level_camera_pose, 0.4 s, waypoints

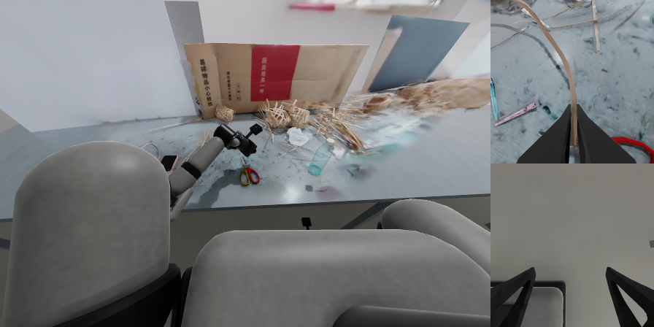R 329 876 266, -1 82 57, 100 0 1, 89. L 44 455 526, 56 74 38, 56 1 -83, 7. Base. Camera 529, 0 72 69, 100 0 0
R582719317499582557600500501089 L511614381556574538556501417007 B500500500

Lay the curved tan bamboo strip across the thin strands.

R582719316 L476609377547574548571500430000
